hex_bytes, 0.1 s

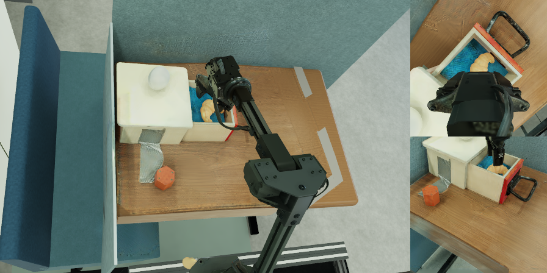R 191 683 431, 12 98 14, 77 -1 -64, 46. Camera 788, 23 87 43, 97 -25 0

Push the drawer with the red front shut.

8B18907FD7DB7A37192E5
